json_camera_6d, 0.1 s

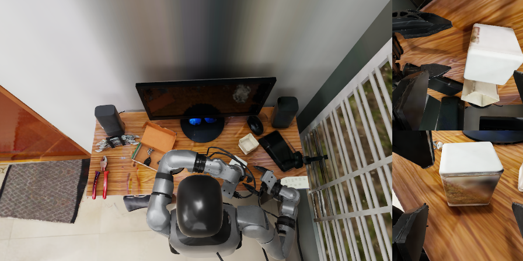R 222 186 1054, -76 -35 55, 57 -75 32, 80. L 170 166 1002, 33 14 94, -85 -40 35, 80. Camera 1092, -2 -39 -92
{"right": {"position": [0.222, 0.186, 1.054], "rotation": [-0.300, -0.559, -0.773, 0.574, -0.753, 0.322], "gripper": 0.080}, "left": {"position": [0.170, 0.166, 1.002], "rotation": [-0.423, 0.906, 0.012, -0.845, -0.400, 0.354], "gripper": 0.080}}

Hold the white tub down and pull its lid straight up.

{"right": {"position": [0.222, 0.184, 1.053], "rotation": [-0.286, -0.554, -0.782, 0.582, -0.749, 0.317], "gripper": 0.080}, "left": {"position": [0.162, 0.154, 1.012], "rotation": [-0.513, 0.852, 0.104, -0.819, -0.522, 0.239], "gripper": 0.080}}
